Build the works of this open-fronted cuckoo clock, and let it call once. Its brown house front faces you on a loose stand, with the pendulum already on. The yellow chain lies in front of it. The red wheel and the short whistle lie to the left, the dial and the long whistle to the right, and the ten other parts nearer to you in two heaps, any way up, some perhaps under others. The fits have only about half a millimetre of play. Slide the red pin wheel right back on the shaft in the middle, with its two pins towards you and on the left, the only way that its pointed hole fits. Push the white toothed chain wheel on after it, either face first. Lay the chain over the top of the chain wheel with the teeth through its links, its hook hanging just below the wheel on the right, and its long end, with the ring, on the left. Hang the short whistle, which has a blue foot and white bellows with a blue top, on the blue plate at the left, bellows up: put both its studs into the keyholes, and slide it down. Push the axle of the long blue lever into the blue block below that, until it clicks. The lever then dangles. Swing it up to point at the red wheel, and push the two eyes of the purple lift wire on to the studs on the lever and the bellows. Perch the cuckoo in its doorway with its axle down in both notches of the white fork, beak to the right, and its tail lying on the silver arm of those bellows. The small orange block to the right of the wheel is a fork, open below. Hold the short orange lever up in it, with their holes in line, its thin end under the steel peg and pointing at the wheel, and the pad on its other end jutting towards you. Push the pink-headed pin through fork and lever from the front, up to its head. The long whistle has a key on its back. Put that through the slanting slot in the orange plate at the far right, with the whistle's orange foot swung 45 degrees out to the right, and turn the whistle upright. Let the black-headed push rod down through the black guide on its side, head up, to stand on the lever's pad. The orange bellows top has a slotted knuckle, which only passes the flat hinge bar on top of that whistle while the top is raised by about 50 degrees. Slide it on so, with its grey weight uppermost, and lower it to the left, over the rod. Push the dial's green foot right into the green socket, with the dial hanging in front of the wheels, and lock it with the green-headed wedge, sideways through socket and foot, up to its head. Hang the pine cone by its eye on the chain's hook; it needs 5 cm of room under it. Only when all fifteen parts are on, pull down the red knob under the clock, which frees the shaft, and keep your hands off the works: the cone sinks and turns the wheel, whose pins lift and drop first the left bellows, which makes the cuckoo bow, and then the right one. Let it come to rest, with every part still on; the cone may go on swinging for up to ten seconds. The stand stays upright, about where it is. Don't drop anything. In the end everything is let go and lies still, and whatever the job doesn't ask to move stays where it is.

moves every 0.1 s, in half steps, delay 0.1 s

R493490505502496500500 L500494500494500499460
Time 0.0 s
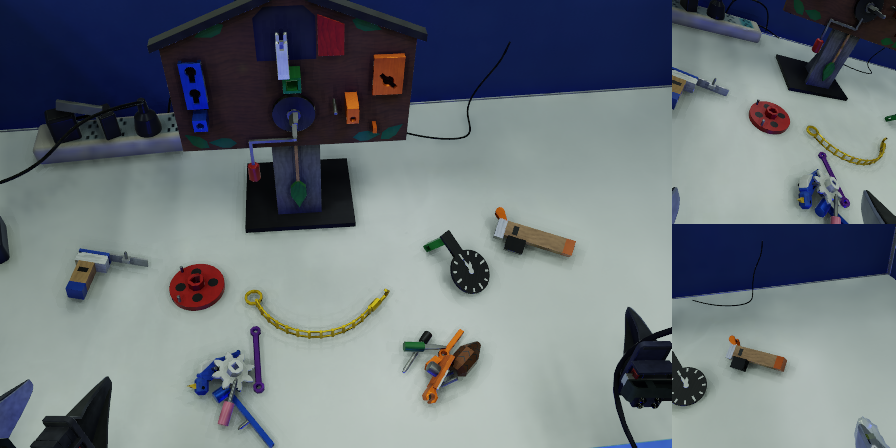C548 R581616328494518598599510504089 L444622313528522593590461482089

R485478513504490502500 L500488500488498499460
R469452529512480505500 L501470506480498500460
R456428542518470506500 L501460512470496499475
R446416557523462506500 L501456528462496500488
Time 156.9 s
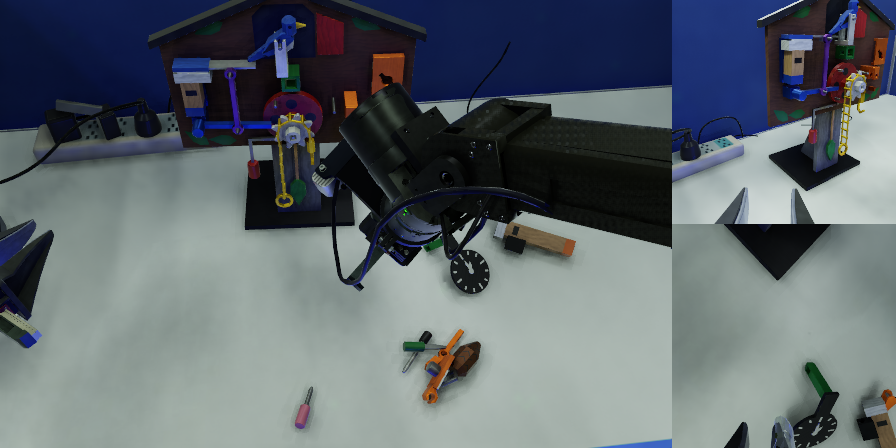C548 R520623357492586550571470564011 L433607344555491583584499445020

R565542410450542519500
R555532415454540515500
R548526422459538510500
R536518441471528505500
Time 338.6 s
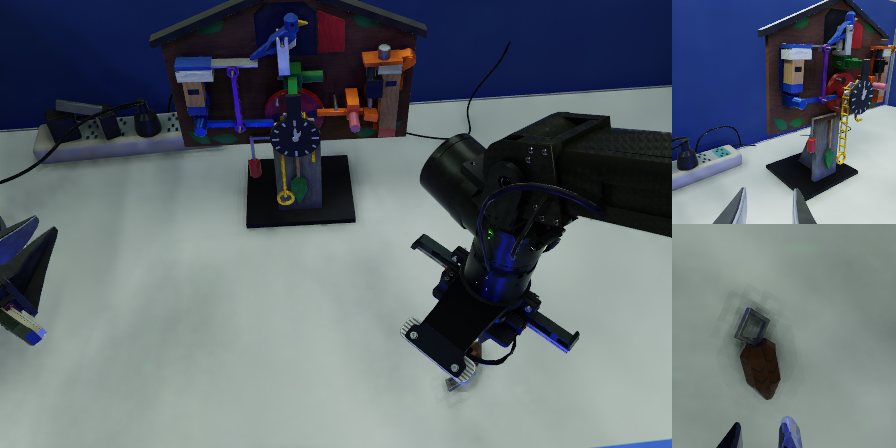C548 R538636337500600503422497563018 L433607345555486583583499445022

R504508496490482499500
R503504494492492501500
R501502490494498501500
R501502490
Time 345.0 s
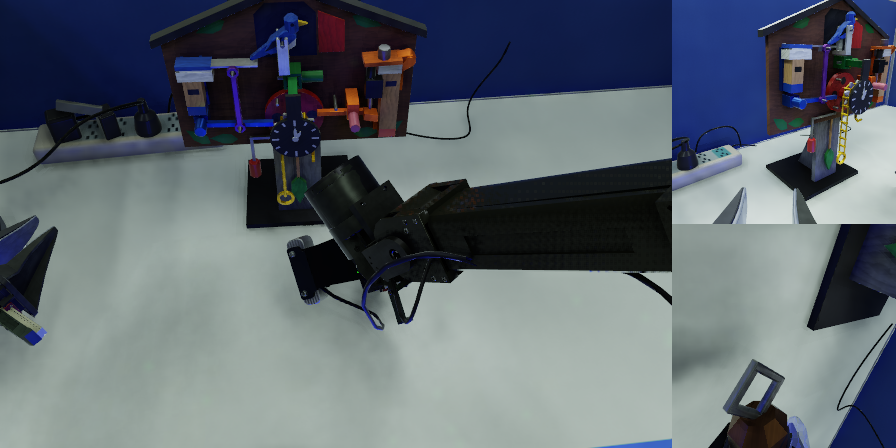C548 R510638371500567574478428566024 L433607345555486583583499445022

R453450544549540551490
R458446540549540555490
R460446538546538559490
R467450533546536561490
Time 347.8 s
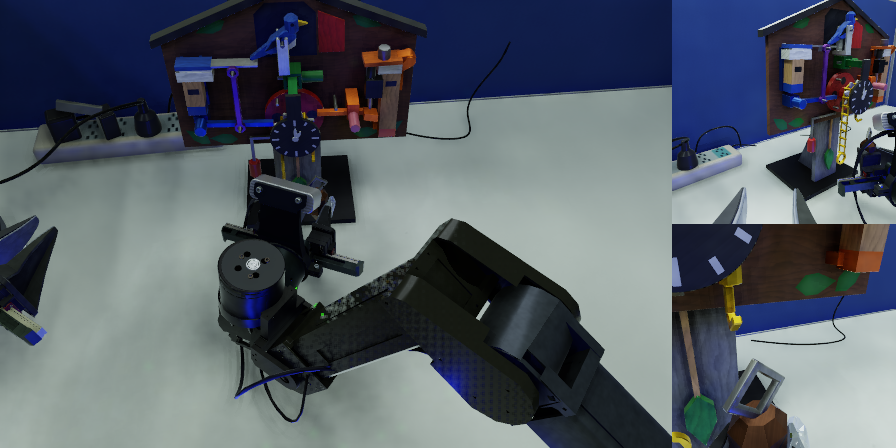C548 R496631378536499593593498464024 L433607345555486583583499445022

R498488504
R498490502
hold
hold
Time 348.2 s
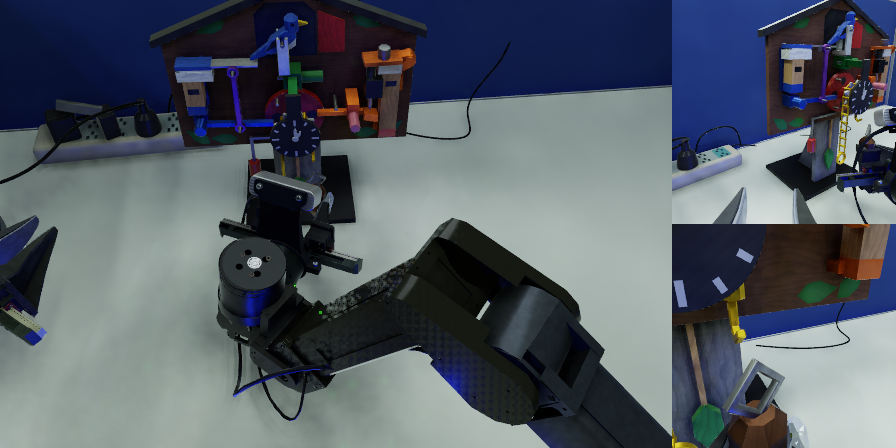C548 R495629378535498594594501465024 L433607345555486583583499445022

hold
R500500502
R500502502
R499506506498500500490
R499508508
R499510510
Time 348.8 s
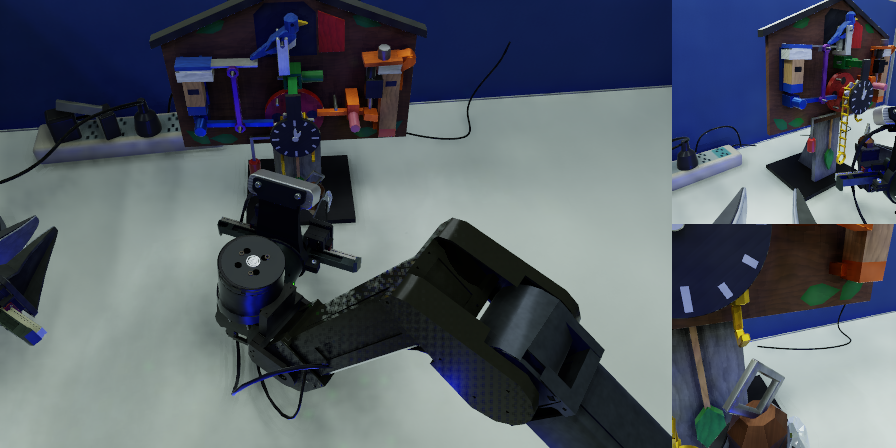C548 R495629379535499594594500465024 L433607345555486583583499445022

R501510512496500500490
R501508514
R499506514
R499502514
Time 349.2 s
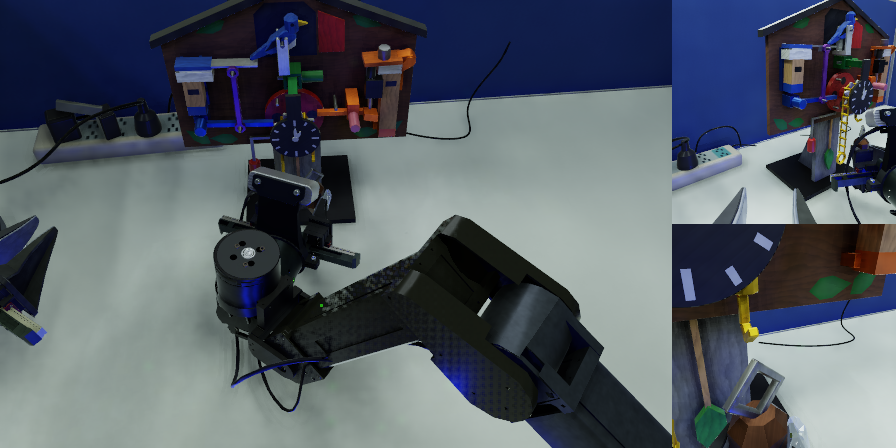C548 R494630381535500594594500465024 L433607345555486583583499445022

R501506512
R501506510
R501506508
R502506504
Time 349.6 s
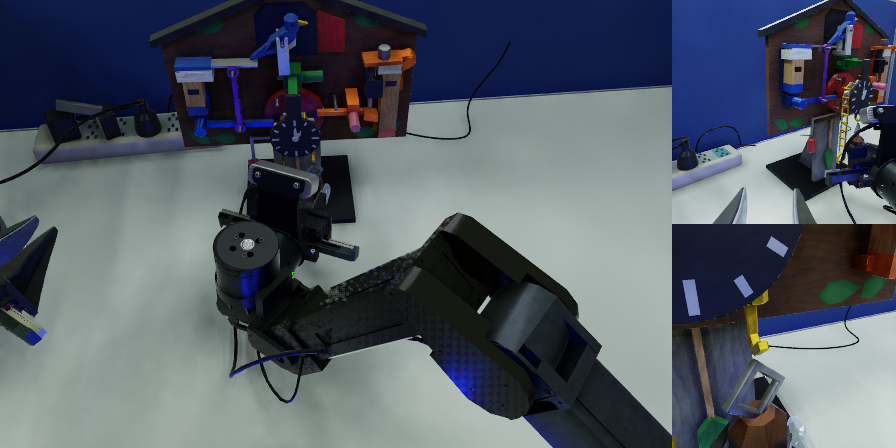C548 R494630383534500594594500466024 L433607345555486583583499445022

R502508502
R500510502
R500512500
R502512500
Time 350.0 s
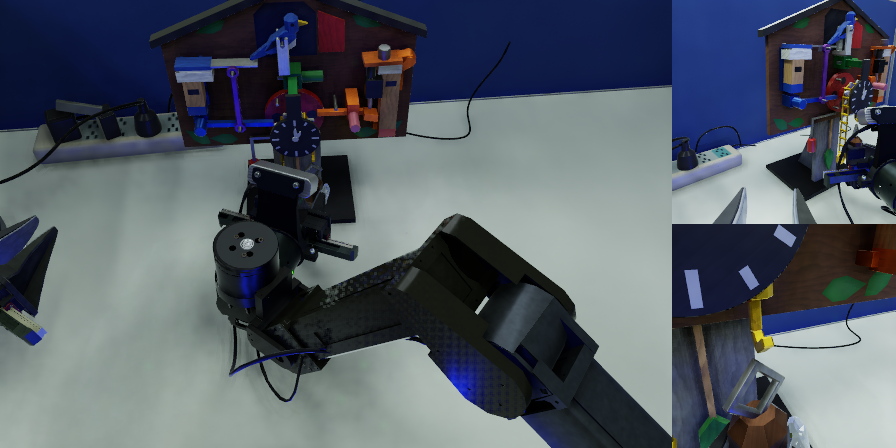C548 R494631384534500594594500466024 L433607345555486583583499445022

R502508500
R500506500
R500506500
R502504500
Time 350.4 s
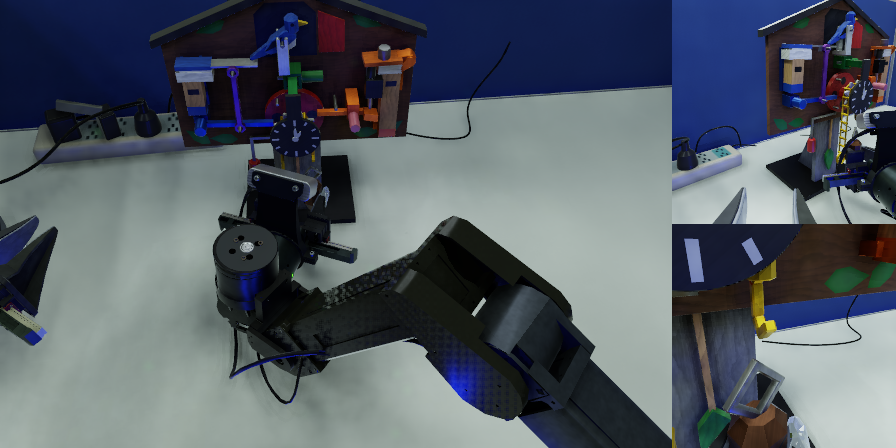C548 R494632384534500594594499466024 L433607345555486583583499445022

hold
hold
hold
hold
R502500498
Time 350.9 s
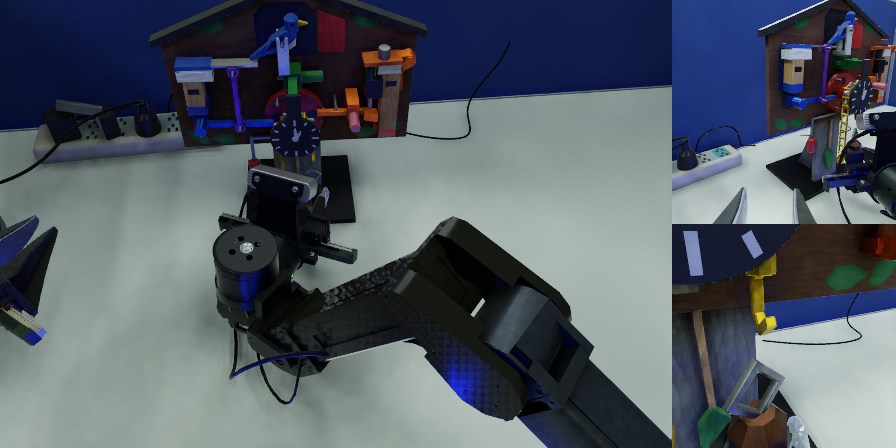C548 R494632384534500594594500466024 L433607345555486583583499445022

R504496500
R504492500
R504490496
R503488494
R503484490
R503482486
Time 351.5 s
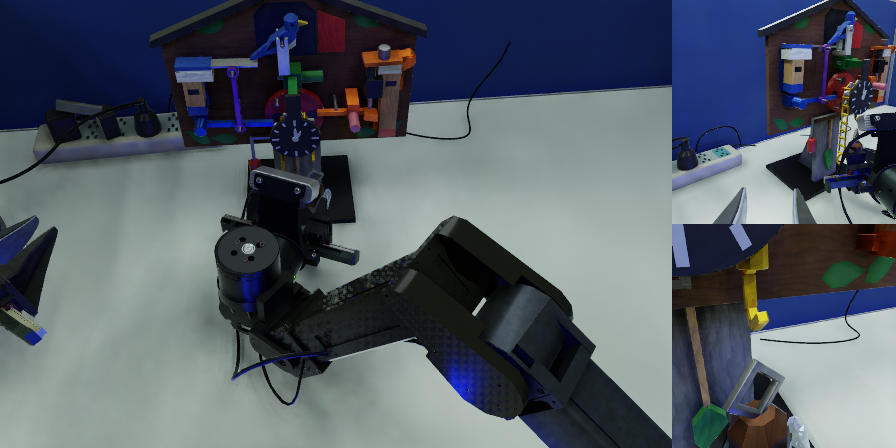C548 R495632383535501594594499465024 L433607345555486583583499445022

R504484484
R500484482
R499486486
R501486486
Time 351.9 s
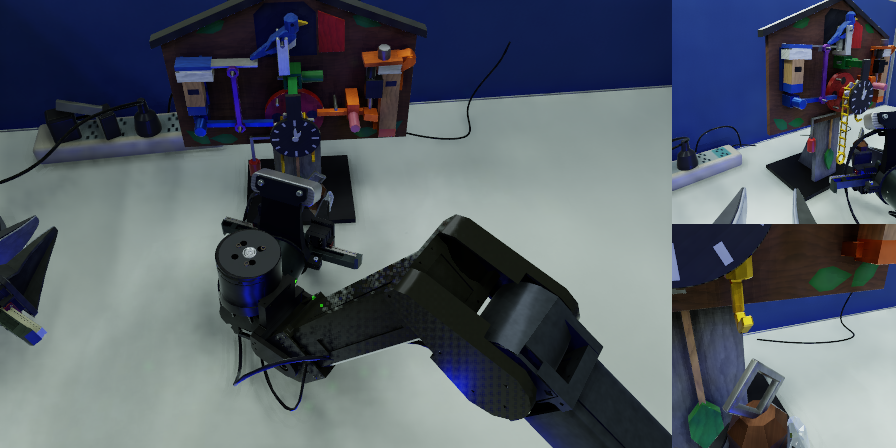C548 R495632381535501594594499465024 L433607345555486583583499445022

R501486486
R501486488
R499486490
R501488494
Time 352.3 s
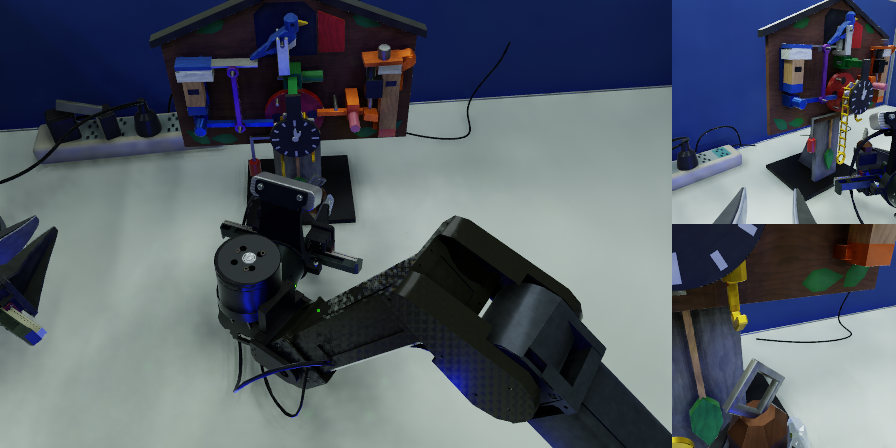C548 R495631379535500594594500465024 L433607345555486583583499445022

R500488496
R500488498
R500490498
R500490498
R500492498
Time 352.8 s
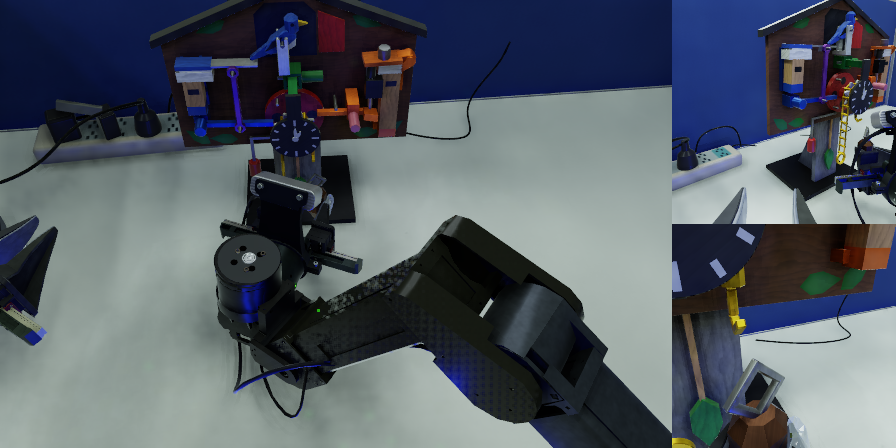C548 R495630379535500594594500465024 L433607345555486583583499445022

R500496498
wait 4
R500502502
R499504506
R497504510
R497508512
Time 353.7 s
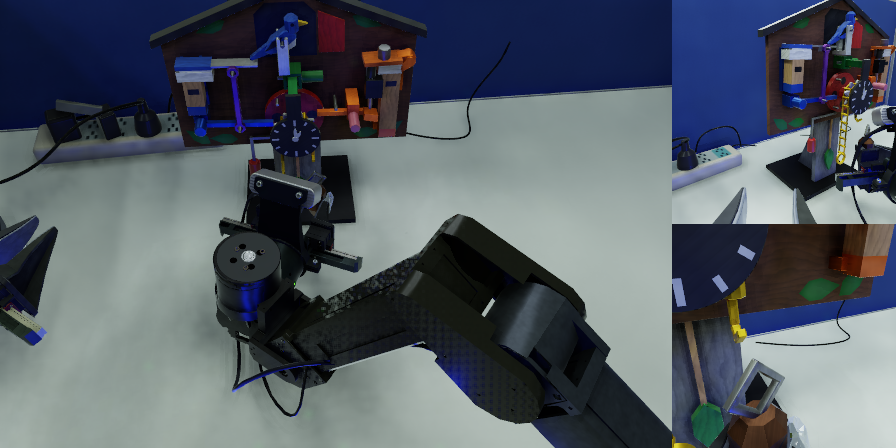C548 R495629379535500594594501465024 L433607345555486583583499445022

R497514514
R496518516
R498516518
R498512518
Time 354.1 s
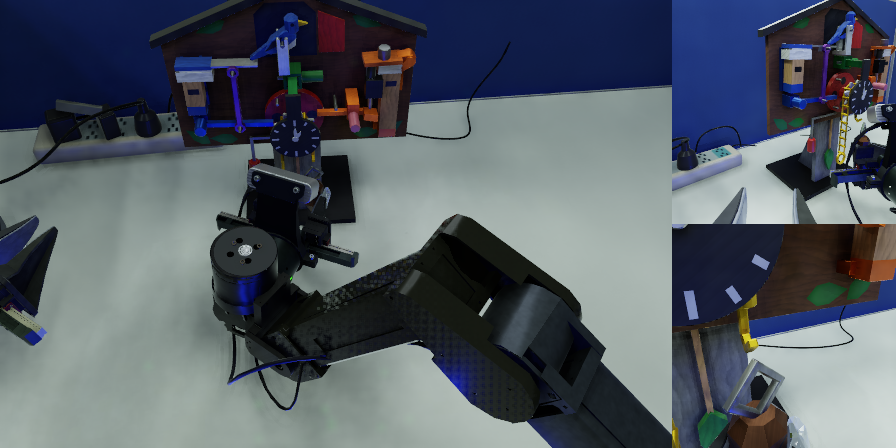C548 R494629381536500593593501464024 L433607345555486583583499445022

R496512516
R497514514
R497514512
R497516510
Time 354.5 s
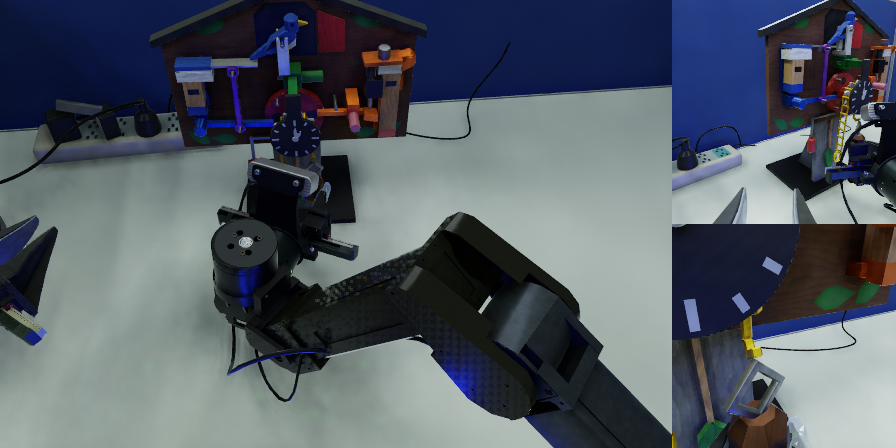C548 R494629383536500593593500464024 L433607345555486583583499445022

R497516508
R497518506
R498520504
R498518504
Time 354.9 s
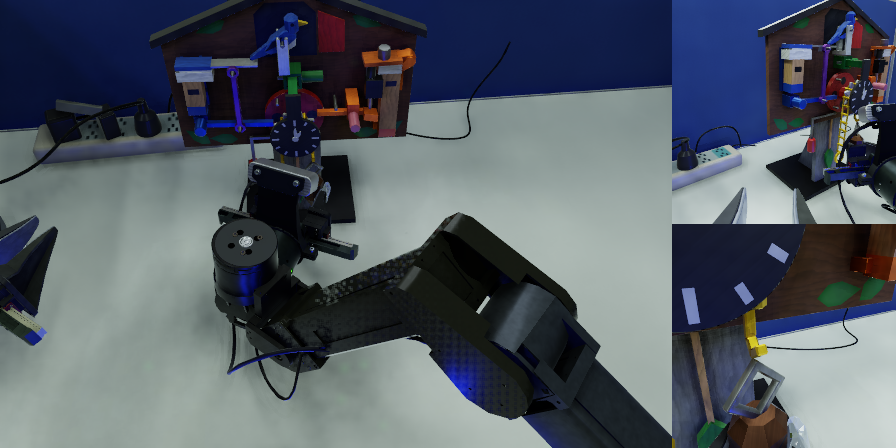C548 R494630384535500593593500465024 L433607345555486583583499445022

R498518504
R498514504
R500514504
R500512504
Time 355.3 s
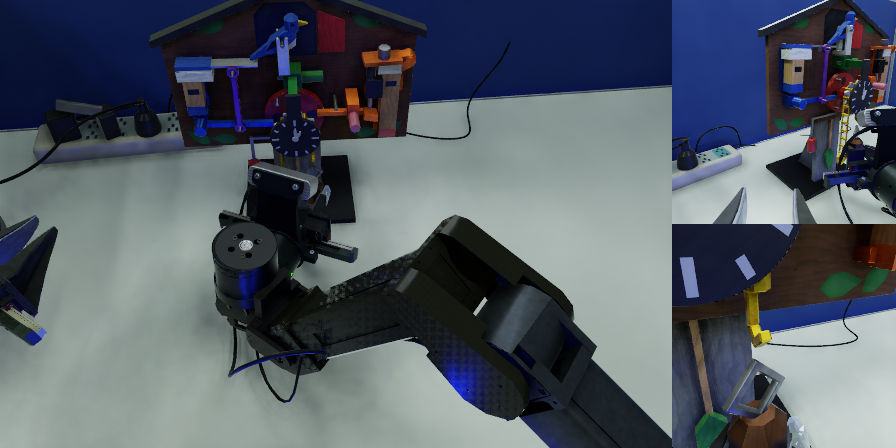C548 R494631384535500594594500465024 L433607345555486583583499445022

R498510504
R498512502
R498512502
R500508502
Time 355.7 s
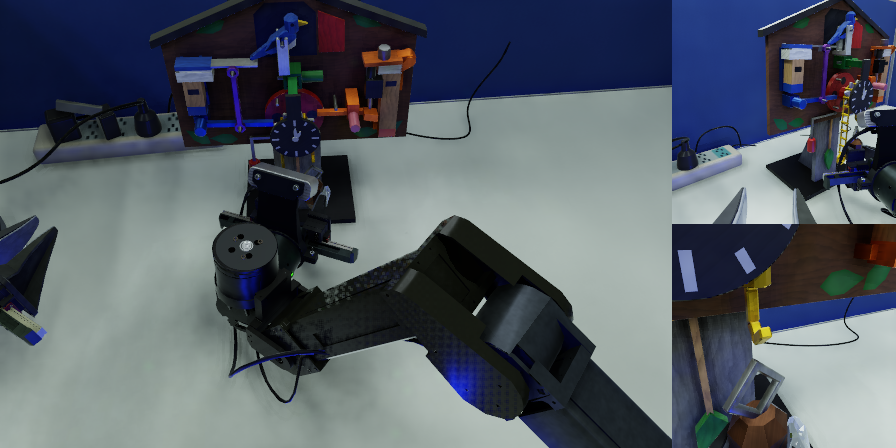C548 R494632384535500594594499465024 L433607345555486583583499445022

R500504502
hold
hold
hold
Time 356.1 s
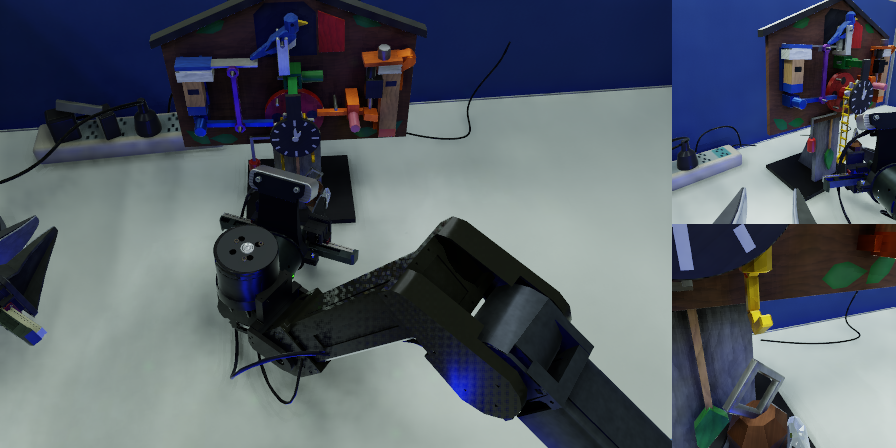C548 R494633384535500594594499465024 L433607345555486583583499445022

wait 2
R500498500
hold
R500494500
R500490500
R498488496
R499486494
R503484490
R505484488
R504486484
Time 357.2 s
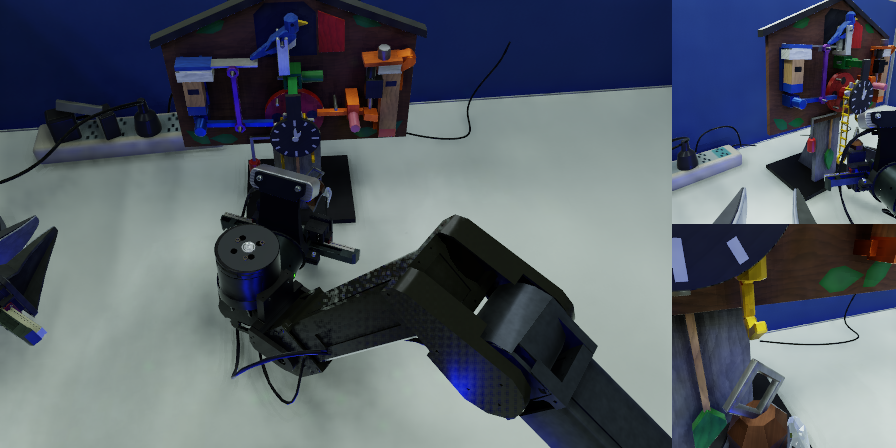C548 R495632383535500594594499465024 L433607345555486583583499445022

R502486482
R502486484
R503486486
R506486484
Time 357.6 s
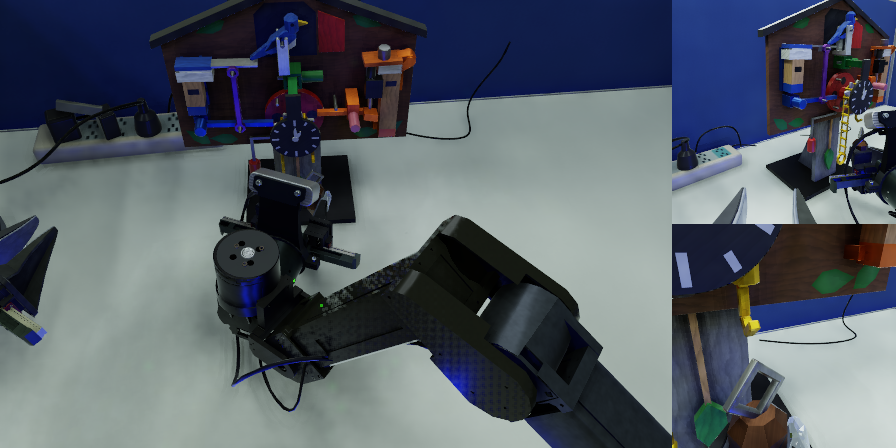C548 R495631381534500594594500466024 L433607345555486583583499445022

R505488486
R503488488
R503490494
R504490496
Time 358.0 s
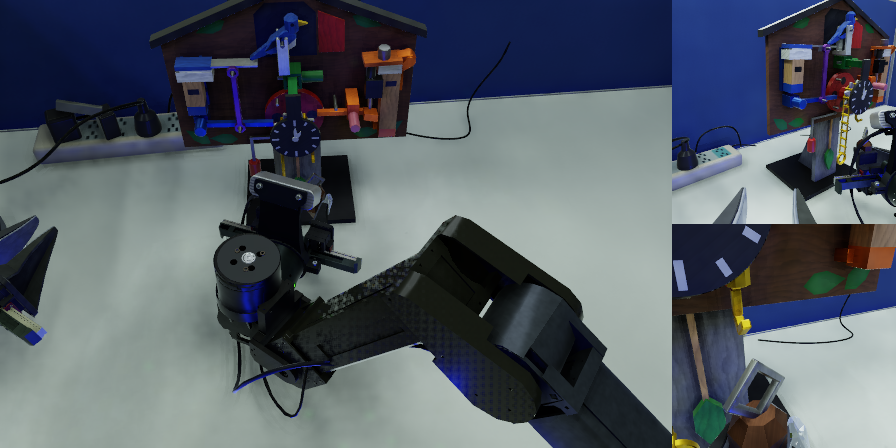C548 R495631379534500594594500466024 L433607345555486583583499445022

R504490496
R502490496
R502492498
hold
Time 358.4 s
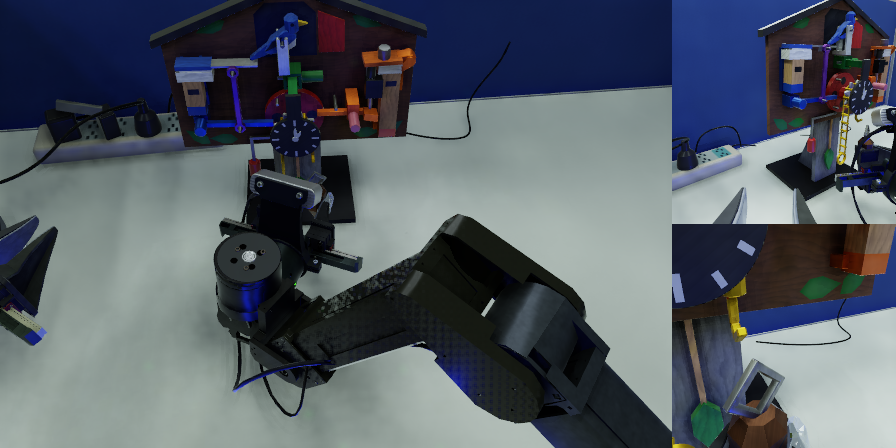C548 R495630379535500594594500465024 L433607345555486583583499445022

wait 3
R500500500
R500502502
R497504506
R497506508
R497510512
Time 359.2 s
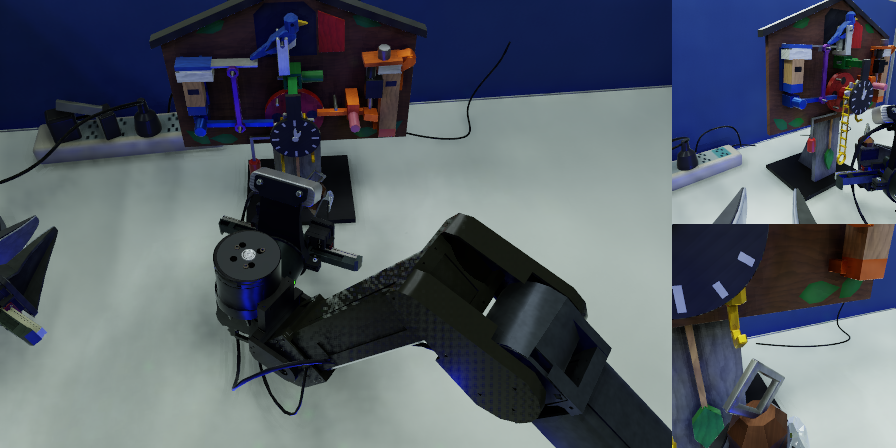C548 R495628379535500594594501465024 L433607345555486583583499445022

R499516514
R496518516
R498516518
R496512516
